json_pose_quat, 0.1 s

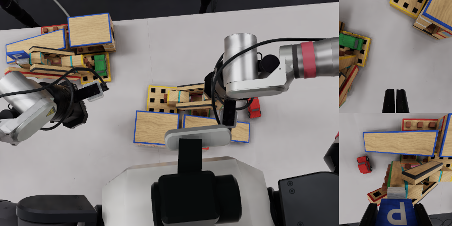R 283 -144 224, 1 0 -100, 17 99 0, 46. L 288 247 173, 9 -25 -96, -95 -31 -1, 0. Camera 82 21 1224, 15 -2 -99, -10 -100 0
{"right": {"position": [0.283, -0.144, 0.224], "rotation": [0.006, 0.085, 0.996, -0.001], "gripper": 0.046}, "left": {"position": [0.288, 0.247, 0.173], "rotation": [0.076, 0.800, -0.585, 0.110], "gripper": 0.000}}

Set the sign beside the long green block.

{"right": {"position": [0.282, -0.144, 0.221], "rotation": [0.005, 0.087, 0.996, -0.001], "gripper": 0.000}}
